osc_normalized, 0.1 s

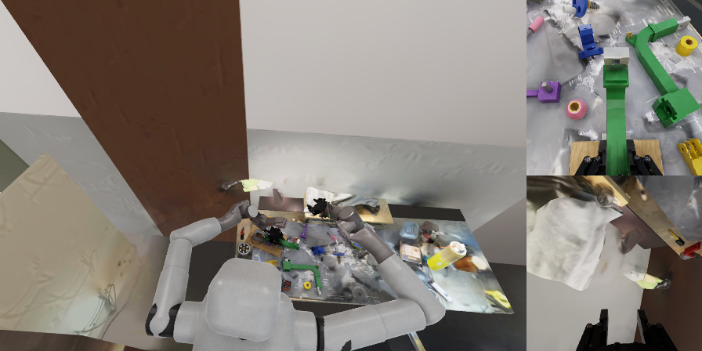R 532 -241 282, 68 40 -62, -66 71 -26, 35. L 434 -118 56, -23 -68 -70, -95 32 1, 22. Camera -102 -39 1193, 65 4 -76, 8 -100 2

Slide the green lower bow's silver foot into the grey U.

[0.000, 0.000, 0.000, 0.000, 0.000, 0.000, 0.03, 0.003, 0.010, 0.000, 0.000, 0.000, 0.000, 0.50]
